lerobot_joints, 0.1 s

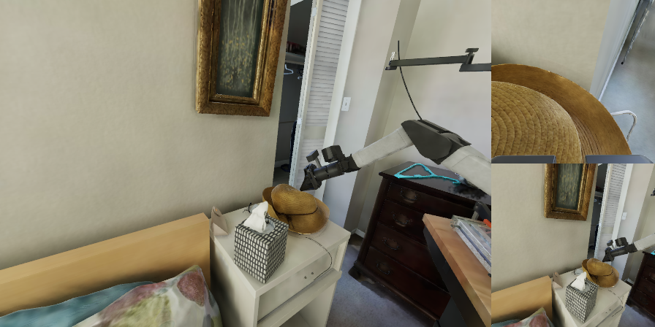R joints -34 153 110 7 -23 -18, 563 -315 86, 84 -9 -54, -8 -100 4, 0. Camera 441 535 482, 42 -85 -33, -89 -46 5
{"j1.pos": -34.0, "j2.pos": 153.5, "j3.pos": 110.4, "j4.pos": 7.3, "j5.pos": -23.2, "j6.pos": -18.4, "grip.pos": 0}

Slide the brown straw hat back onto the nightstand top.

{"j1.pos": -30.4, "j2.pos": 152.7, "j3.pos": 107.3, "j4.pos": 7.5, "j5.pos": -22.1, "j6.pos": -15.7, "grip.pos": 0}
